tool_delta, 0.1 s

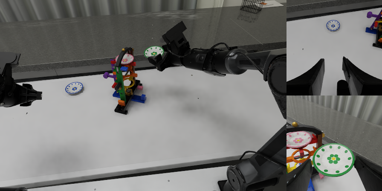R 39 366 583, -63 34 70, 70 -14 70, 69. L -331 356 383, -2 71 70, 100 6 -4, 32. Camera 582, -3 70 72, 100 4 0

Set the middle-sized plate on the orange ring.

R454483500514490506493 L500500500500500500501
